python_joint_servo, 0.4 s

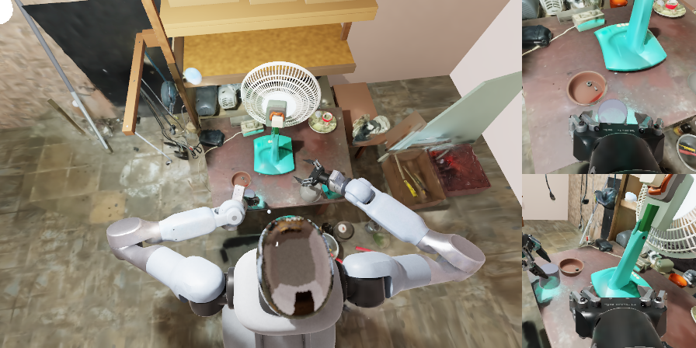R joints -37 18 -14 118 46 -15 -11, 489 -126 180, 61 64 -47, 79 -58 23, 85. L joints 1 -34 61 -127 -105 20 -60, 418 106 69, 54 -18 -82, -32 -95 0, 83. Camera -34 52 1243, 43 -1 -90, -5 -100 -2
right.servo_j([-0.637, 0.317, -0.252, 2.052, 0.809, -0.265, -0.186])
right.gripper.move(0.085)
left.servo_j([0.012, -0.587, 1.061, -2.224, -1.832, 0.349, -1.053])
left.gripper.move(0.083)

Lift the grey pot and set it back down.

right.servo_j([-0.344, 0.360, -0.314, 1.765, 0.541, -0.306, -0.959])
right.gripper.move(0.099)
left.servo_j([0.043, -0.608, 1.088, -2.170, -1.772, 0.330, -1.006])
left.gripper.move(0.044)
